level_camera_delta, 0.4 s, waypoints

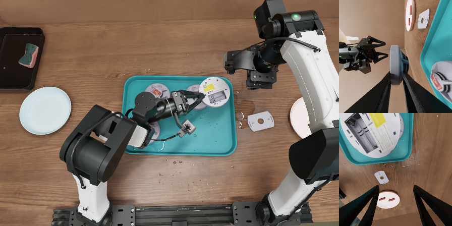R 237 619 327, 2 100 8, 9 -8 99, 69. L 89 672 284, 94 1 33, -5 99 11, 23. Camera 809, -1 94 33, 100 1 0

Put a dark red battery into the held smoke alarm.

R630540510488574496501 L500498500502500500477
